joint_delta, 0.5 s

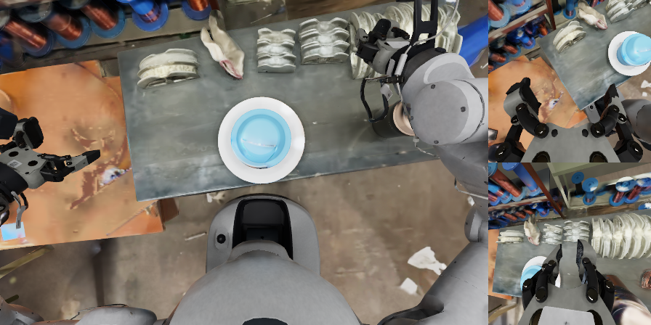R joints -15 -41 46 -109 -22 45 72, 548 -191 359, 74 24 -63, 13 -97 -22, 27. L joints 117 -22 -158 -125 -8 -4 -79, 356 376 378, 63 -30 -71, -39 -92 4, 121. Camera 303 1 836, 1 8 -100, 0 -100 -8

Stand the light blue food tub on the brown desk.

R482479492497537540468499 L507556518470497560507500
